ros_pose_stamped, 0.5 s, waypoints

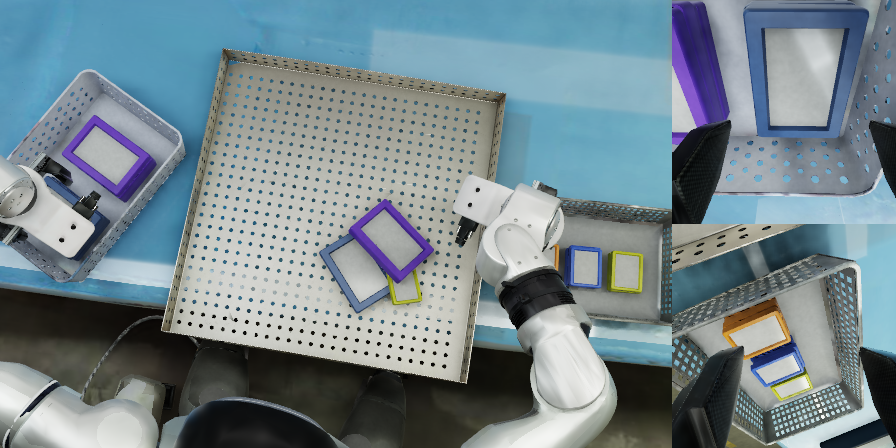R 354 -233 98, 18 -26 -95, 96 -18 23, 66. L 227 372 81, 5 13 -99, -93 38 0, 78. Camera 135 -35 966, 19 5 -98, 25 -97 0
right_pose: {position: {x: 0.3544, y: -0.2333, z: 0.0979}, orientation: {x: 0.767, y: 0.622, z: -0.015, w: 0.160}}
right_gripper: {position: 0.0656}
left_pose: {position: {x: 0.2273, y: 0.3724, z: 0.0815}, orientation: {x: -0.556, y: 0.828, z: 0.039, w: 0.059}}
left_gripper: {position: 0.0780}

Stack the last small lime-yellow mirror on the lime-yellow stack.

right_pose: {position: {x: 0.3435, y: -0.1614, z: 0.0900}, orientation: {x: 0.843, y: 0.523, z: 0.106, w: 0.072}}
right_gripper: {position: 0.0599}
left_pose: {position: {x: 0.2269, y: 0.3727, z: 0.0822}, orientation: {x: -0.555, y: 0.828, z: 0.044, w: 0.061}}
